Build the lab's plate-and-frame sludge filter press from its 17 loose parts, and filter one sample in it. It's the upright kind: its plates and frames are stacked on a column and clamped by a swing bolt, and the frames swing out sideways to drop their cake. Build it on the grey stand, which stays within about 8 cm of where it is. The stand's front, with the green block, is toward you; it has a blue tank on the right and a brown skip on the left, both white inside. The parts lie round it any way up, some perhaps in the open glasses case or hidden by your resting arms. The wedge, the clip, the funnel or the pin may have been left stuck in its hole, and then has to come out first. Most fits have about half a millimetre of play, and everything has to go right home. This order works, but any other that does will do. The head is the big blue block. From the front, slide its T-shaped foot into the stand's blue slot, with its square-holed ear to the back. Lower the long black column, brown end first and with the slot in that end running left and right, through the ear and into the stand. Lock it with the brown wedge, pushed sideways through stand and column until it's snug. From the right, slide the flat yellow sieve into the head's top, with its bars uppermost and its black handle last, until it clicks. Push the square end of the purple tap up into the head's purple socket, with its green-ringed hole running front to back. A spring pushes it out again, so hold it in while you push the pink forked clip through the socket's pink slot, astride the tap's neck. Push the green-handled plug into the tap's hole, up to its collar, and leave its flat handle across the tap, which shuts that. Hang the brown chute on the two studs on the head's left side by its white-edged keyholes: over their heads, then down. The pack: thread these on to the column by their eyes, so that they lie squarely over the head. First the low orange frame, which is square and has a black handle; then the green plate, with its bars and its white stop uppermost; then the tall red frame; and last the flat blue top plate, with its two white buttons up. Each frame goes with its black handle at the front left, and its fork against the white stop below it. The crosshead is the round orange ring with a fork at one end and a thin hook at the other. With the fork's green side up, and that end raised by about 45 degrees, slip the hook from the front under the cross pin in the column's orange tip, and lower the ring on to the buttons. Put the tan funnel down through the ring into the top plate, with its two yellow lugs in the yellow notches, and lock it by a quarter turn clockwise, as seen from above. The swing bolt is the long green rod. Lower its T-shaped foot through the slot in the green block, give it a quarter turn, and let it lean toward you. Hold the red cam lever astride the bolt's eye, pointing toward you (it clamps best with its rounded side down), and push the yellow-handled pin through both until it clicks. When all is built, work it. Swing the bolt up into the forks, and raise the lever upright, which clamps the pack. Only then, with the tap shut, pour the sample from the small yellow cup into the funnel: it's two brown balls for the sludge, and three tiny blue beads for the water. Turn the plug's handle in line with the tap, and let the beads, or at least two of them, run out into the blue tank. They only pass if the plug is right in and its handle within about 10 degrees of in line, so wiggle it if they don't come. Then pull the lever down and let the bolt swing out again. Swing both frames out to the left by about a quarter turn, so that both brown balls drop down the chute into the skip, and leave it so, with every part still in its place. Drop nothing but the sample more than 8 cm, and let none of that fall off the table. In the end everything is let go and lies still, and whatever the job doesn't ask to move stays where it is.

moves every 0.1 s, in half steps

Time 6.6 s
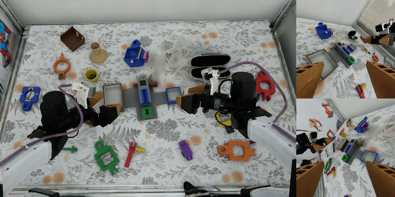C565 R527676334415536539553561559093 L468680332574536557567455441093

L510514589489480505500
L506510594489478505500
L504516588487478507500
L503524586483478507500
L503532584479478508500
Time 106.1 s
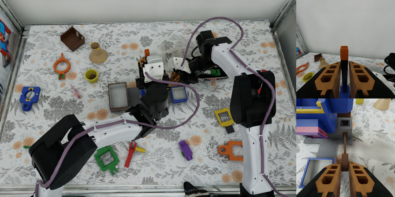C565 R522706363429570489485500599013 L498658359483500599599499517013

R503502493 L513536505492506506490
R501502494 L513538505492506506490
R501502494 L513540505492506506490
R501500494 L515542507490506507490
R501500494 L515546507490506507490
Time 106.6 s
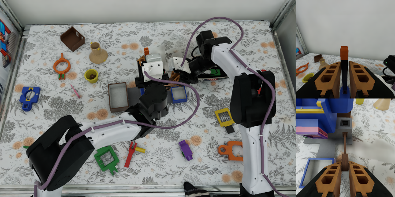C565 R522706363429570489485500599013 L497653359482497598598495517013

R503500493 L516552508490506507490
R504500495 L526598509480508520490
R504502495 L539660509464510538490
R501502494 L543678511458508545490
R501500494 L538674512459508546490
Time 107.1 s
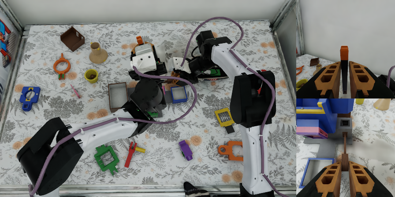C565 R522706363429570489485500599013 L494643359480490597596480518013

R501500494 L534664513462508547490
R503500493 L527632510467506540490
R501502494 L522590507475506530490
R501502494 L514556502482504523490
R501500494 L514554502482504523490
R504500495 L514552502482504523490
R504502495 L514552502482504520490
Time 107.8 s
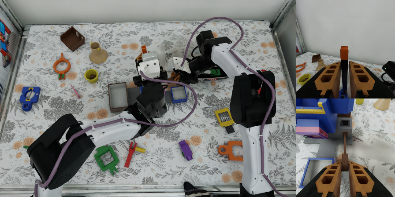C565 R522706363429570489485500599013 L496654360482496598598490518014

R504500495 L514552502482504520490
R501500494 L511552502482504520490
R501502494 L511550502484502519490
R501500494 L510550500484502519490
R501500494 L510550500484502519490
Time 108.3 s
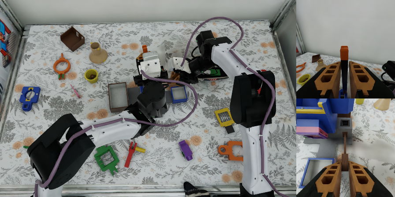C565 R522706363429570489485500599013 L497654361483496598598491517014

R501500494 L508550501484502519490
R503502493 L508550501484502519490
R504502495 L507550500484502519490
R503502493 L507552500484502519490
R501500494 L500500500500500500490
R501502494
R501502494
R501500494 L500504500
R504502495
R504502495
R504502495 L500504500
R501500494
R501502494
R501502494
R501500494
R501500494
R503502493 L500496500
R504500495 L500488500
R504500495 L500478500
R501502494 L500472500
R501500494 L500466500500502500490
R501502494 L499458498500504500490
R503502493 L499452498500508500490
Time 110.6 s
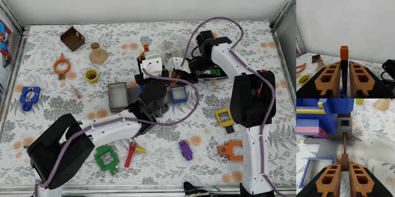C565 R522706363429570489485500599013 L498654361484498599599494516014

R503502493 L498446497500510500490
R501502494 L497444500498522504490
R501502494 L497442502497532507490
R501502494 L494442502499542508490
R504500495 L491442501499546506490
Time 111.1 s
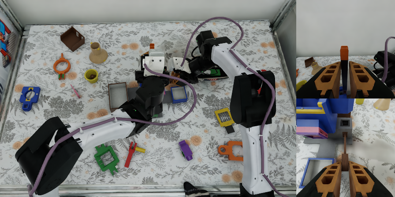C565 R522706363429570489485500599013 L502654361500504600600502500014

R504500495 L487442499503550500490
R504502495 L488442497506552498490
R501502494 L488442494508552494490
R501502494 L490442493510554493490
R501500494 L491442491510554493490
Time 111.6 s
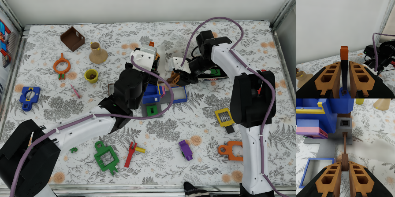C565 R522706363429570489485500599013 L502654362535510593594502465014

R501500494 L492442489510556493490
R501502494 L493442487511556492490
R501502494 L493442483513558493490
R504500495 L494440482514558492490
R504500495 L495442479514558492490
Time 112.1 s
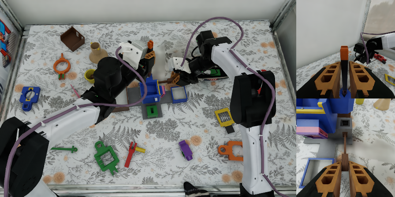C565 R522706363429570489485500599013 L501654363562511578578497438014

R503502493 L495440479515558494490
R501500494 L499440481515558494490
R501502494 L502438486517560493490
R501502494 L505440487519560492490
R501500494 L504440485521560492490
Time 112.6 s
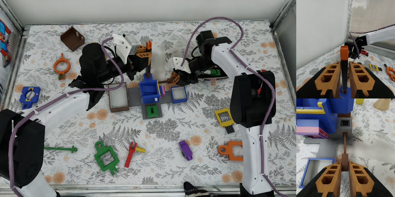C565 R522706363429570489485500599013 L501654362585511552553491416014

R503502493 L504442482521560492490
R504500495 L503442480521550492490
R504502495 L500442483523538494490
R501502494 L498444484523530494490
R501502494 L495444489523524494490
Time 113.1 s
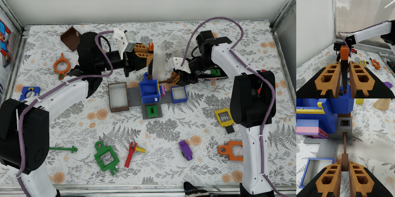C565 R522706363429570489485500599013 L503654360597508524525488404014

R501502494 L492446496524520493490
R503502493 L488446501524518493490
R503502493 L488446504525512494490
R503502493 L486446505525506494490
R501502494 L486446505525502494490
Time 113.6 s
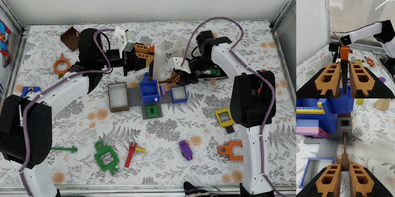C565 R522706363429570489485500599013 L503654358599506514515487402014

R501500494 L486446508525498494490
R504502495 L485446510525498494490
R504502495 L487446512525496494490
R503502493 L488448511524496495490
R501502494 L492454506521498495490
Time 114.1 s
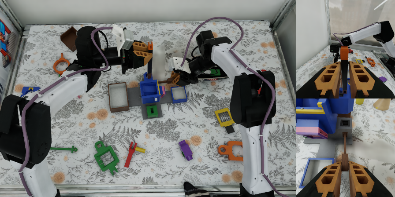C565 R522706363429570489485500599013 L502652360599505514515491402014

R501502494 L496462501517498496490
R501502494 L499468498512498496490
R501502494 L498472497510500497490
R503502493 L498476497508500497490
R504500495 L498478497
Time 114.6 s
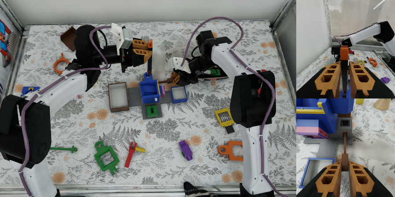C565 R522706363429570489485500599013 L502650360599504515515495401014

R504500495 L498482497
R501502494 L498486497
R501500494 L499492498
R501500494
R501502494
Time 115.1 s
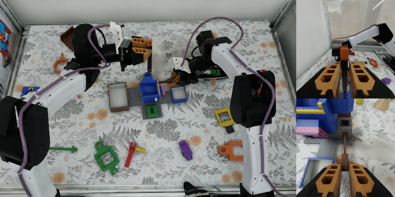C565 R522706363429570489485500599013 L501647360599502515515498401014

R503502493 L500504500
R504502495 L502504499
R504500495 L500504500
R501502494 L500504500
R501500494 L500504500
R501500494 L500504500
R502500496 L500504500
R501502494
R503502493 L498508501
R503502493 L497514500
R504502495 L494518499
R501502494 L494522499
R501502494 L494528499498502501490
R501500494 L493534497
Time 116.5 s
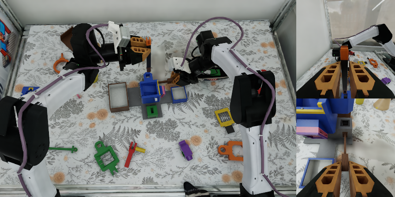C565 R522706363429570489485500599013 L501647360599501515515499401014

R504502495 L495538496
R504500495 L496544498
R501502494 L499548498495502503490
R501500494 L500552497494502502490
R501500494 L502550499492502503490
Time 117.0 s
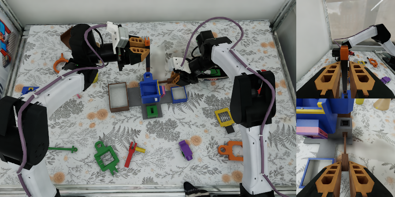C565 R522706363429570489485500599013 L500647360599501514514500401014

R504500495 L500550500492500503490
R501502494 L501552502491500504490
R501500494 L501552502491500504490
R501502494 L501552502491500504490
R504502495 L501552502491500504490
R503502493 L501546504492500503490
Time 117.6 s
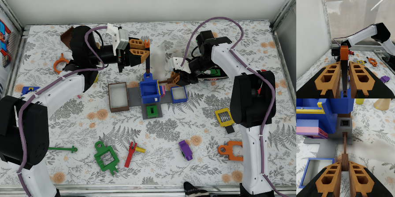C565 R522706363429570489485500599013 L500649359599501513513499401014

R501500494 L501538504494500502490
R501502494 L502524503
R501502494 L501508502
R504502495 L500496500
R504502495 L500494500
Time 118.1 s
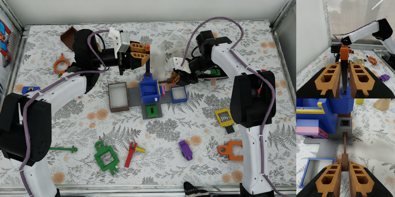C565 R522706363429570489485500599013 L500653359599502513514497401014

R501502494 L500496500
R501502494
R501500494
R504502495 L500498500500500500509
R503502493
R501500494 L498498501
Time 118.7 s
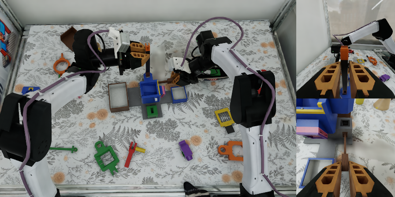C565 R522706363429570489485500599013 L500653359599502513514497401014

R501500494 L498498501502498499500
R501502494 L498502501
R503502493 L498504501
R501500494 L498508501
R504502495 L500512503
R503500493 L500516503
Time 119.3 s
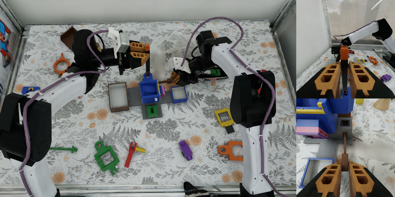C565 R522706363429570489485500599013 L500653360599501514514499401014

R504502495 L500520503
R501500494 L498524501
R501502494 L498524501
R501502494 L498524501
R503502493 L500522503
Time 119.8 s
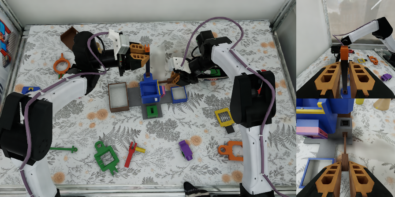C565 R522706363429570489485500599013 L500654359599501513513500401014

R503500493 L500522503
R501502494 L499522506
R501502494 L499522506
R501502494 L499522506494498502500
R504500495 L499520506494498502500
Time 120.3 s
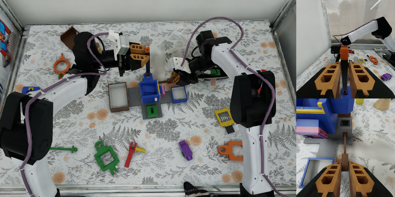C565 R522706363429570489485500599013 L500654359599500513513500401014

R504502495 L499520506494498502500
R503502493 L499518506494498502500
R501502494 L498512504
R501502494 L500504503
R501500494
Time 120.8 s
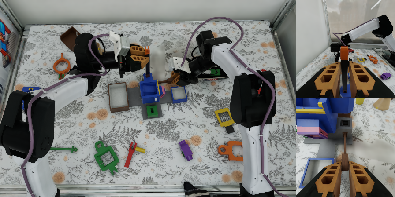C565 R522706363429570489485500599013 L500657359599501513513498401014

R503502493
R503500493
R503502493
R501502494 L498504501
R501502494 L500510503
R501502494 L498516504
R504500495 L499522506497500500500
R504502495 L499526506
R503502493 L498524504
R501502494 L497524502
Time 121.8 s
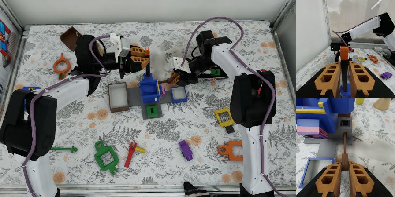C565 R522706363429570489485500599013 L500660360599501513513497401014

R501502494 L498528504
R501500494 L498526504
R501500494 L498528504
R504502495 L498532504
R504502495 L498530504
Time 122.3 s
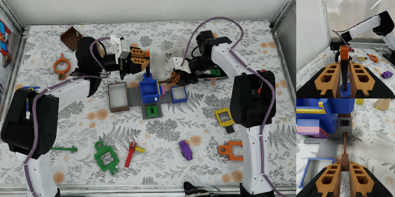C565 R522706363429570489485500599013 L500661360599501512512498401014

R501500494 L498528504
R501500494 L498528504
R501502494 L498528504
R504500495 L498528504
R503500493 L498526504
